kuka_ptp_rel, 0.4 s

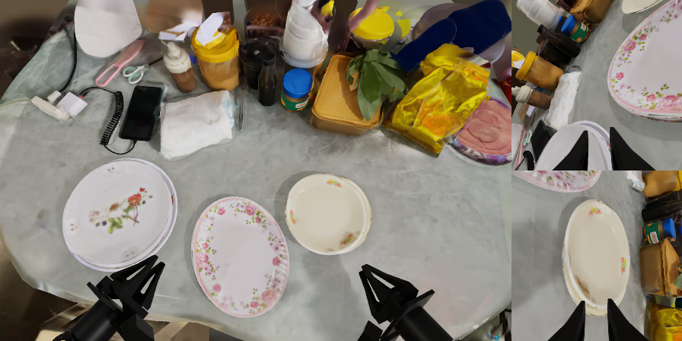R joints 30 -45 19 130 40 -17 19, 365 -131 100, 72 46 -51, 62 -12 77, 18. L joints -44 38 7 -122 -20 -12 16, 371 263 116, 78 -54 -31, -56 -41 -72, 18. Camera 376 74 640, 33 2 -94, 2 -100 -1

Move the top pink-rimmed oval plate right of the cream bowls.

R: PTP_REL {A1 -9.38, A2 -7.04, A3 8.83, A4 0.60, A5 7.83, A6 10.14, A7 10.78}
R: GRIP(17.6)
L: PTP_REL {A1 -0.75, A2 7.65, A3 1.56, A4 0.82, A5 -14.34, A6 -11.75, A7 2.67}
L: GRIP(18.2)
